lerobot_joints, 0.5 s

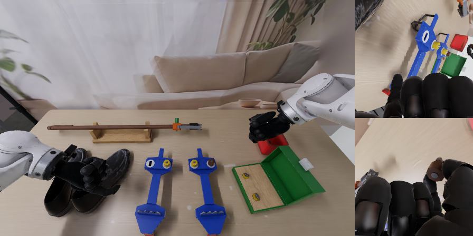R joints -5 -38 -18 -62 -127 -22 -65, 541 -329 147, 37 -33 -87, 8 -92 38, 20, tips -8 -135 200, 10 -161 200, -4 -124 119, -5 -129 104, 21 -117 96. L joints 67 -28 -49 -87 138 -17 78, 369 231 122, 26 -15 -95, -23 -97 9, 70, tips -45 114 205, -19 198 203, -4 128 108, 4 136 94, 15 128 80. Camera 161 -10 622, 70 1 -72, 0 -100 -1
{"right_j1.pos": -5.1, "right_j2.pos": -37.8, "right_j3.pos": -17.6, "right_j4.pos": -61.8, "right_j5.pos": -127.2, "right_j6.pos": -21.9, "right_j7.pos": -65.1, "right_grip.pos": 23, "right_thumb_x.pos": -8.0, "right_thumb_y.pos": -135.4, "right_thumb_z.pos": 199.7, "right_index_x.pos": 9.8, "right_index_y.pos": -161.4, "right_index_z.pos": 199.6, "right_middle_x.pos": -3.9, "right_middle_y.pos": -123.5, "right_middle_z.pos": 119.5, "right_ring_x.pos": -4.8, "right_ring_y.pos": -129.0, "right_ring_z.pos": 103.9, "right_little_x.pos": 20.6, "right_little_y.pos": -117.4, "right_little_z.pos": 96.4, "left_j1.pos": 67.2, "left_j2.pos": -28.0, "left_j3.pos": -48.8, "left_j4.pos": -86.9, "left_j5.pos": 138.0, "left_j6.pos": -16.9, "left_j7.pos": 77.8, "left_grip.pos": 75, "left_thumb_x.pos": -45.1, "left_thumb_y.pos": 114.2, "left_thumb_z.pos": 205.2, "left_index_x.pos": -19.0, "left_index_y.pos": 197.6, "left_index_z.pos": 203.4, "left_middle_x.pos": -3.9, "left_middle_y.pos": 127.5, "left_middle_z.pos": 107.7, "left_ring_x.pos": 4.4, "left_ring_y.pos": 136.1, "left_ring_z.pos": 94.1, "left_little_x.pos": 14.8, "left_little_y.pos": 128.0, "left_little_z.pos": 80.0}

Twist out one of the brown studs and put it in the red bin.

{"right_j1.pos": -5.5, "right_j2.pos": -36.8, "right_j3.pos": -18.5, "right_j4.pos": -54.5, "right_j5.pos": -129.8, "right_j6.pos": -15.3, "right_j7.pos": -66.6, "right_grip.pos": 0, "right_thumb_x.pos": -8.3, "right_thumb_y.pos": -135.3, "right_thumb_z.pos": 199.7, "right_index_x.pos": 9.7, "right_index_y.pos": -161.7, "right_index_z.pos": 199.8, "right_middle_x.pos": -3.8, "right_middle_y.pos": -123.5, "right_middle_z.pos": 119.6, "right_ring_x.pos": -4.7, "right_ring_y.pos": -128.9, "right_ring_z.pos": 104.0, "right_little_x.pos": 20.6, "right_little_y.pos": -117.4, "right_little_z.pos": 96.4, "left_j1.pos": 61.1, "left_j2.pos": -27.0, "left_j3.pos": -43.3, "left_j4.pos": -81.4, "left_j5.pos": 138.7, "left_j6.pos": -13.0, "left_j7.pos": 81.4, "left_grip.pos": 88, "left_thumb_x.pos": -51.8, "left_thumb_y.pos": 108.7, "left_thumb_z.pos": 203.8, "left_index_x.pos": -25.7, "left_index_y.pos": 203.9, "left_index_z.pos": 203.8, "left_middle_x.pos": -3.9, "left_middle_y.pos": 127.5, "left_middle_z.pos": 107.7, "left_ring_x.pos": 4.4, "left_ring_y.pos": 136.1, "left_ring_z.pos": 94.1, "left_little_x.pos": 14.8, "left_little_y.pos": 128.0, "left_little_z.pos": 80.1}
